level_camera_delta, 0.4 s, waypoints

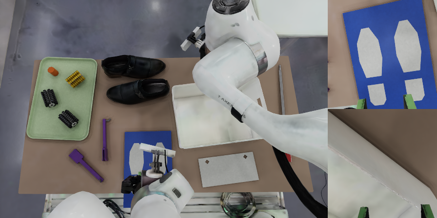R 188 656 278, 17 98 -3, 60 -8 80, 56. L -46 610 -58, -14 96 23, 99 16 -6, 37. Camera 847, 0 97 23, 100 0 0

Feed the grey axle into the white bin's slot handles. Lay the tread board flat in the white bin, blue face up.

R500500499518598497499 L521516516508508520501
